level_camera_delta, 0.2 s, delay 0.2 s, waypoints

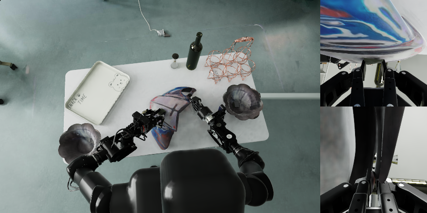R 164 1101 419, -53 20 82, -7 -98 19, 10. L -6 1064 311, 61 46 65, -78 18 60, 33. Camera 1166, -1 95 31, 100 1 0

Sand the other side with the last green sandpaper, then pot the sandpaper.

R502508496498500498490 L482508508499497499467
